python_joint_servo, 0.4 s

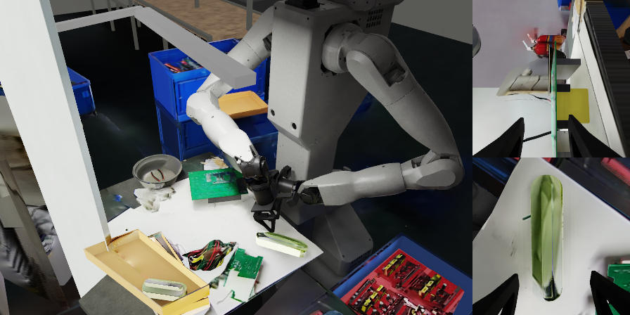R joints -51 -9 83 92 12 -42 71, 363 245 110, -19 29 -94, 82 57 1, 63. L joints -29 40 -38 -113 -85 -10 -24, 232 -10 67, 51 -86 -1, -1 1 -100, 39. Camera 959 907 964, -46 -68 -56, -83 56 0
right.servo_j([-0.889, -0.162, 1.454, 1.614, 0.213, -0.739, 1.246])
right.gripper.move(0.063)
left.servo_j([-0.504, 0.694, -0.656, -1.965, -1.489, -0.173, -0.416])
left.gripper.move(0.039)

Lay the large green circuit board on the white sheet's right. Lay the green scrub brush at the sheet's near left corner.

finish()
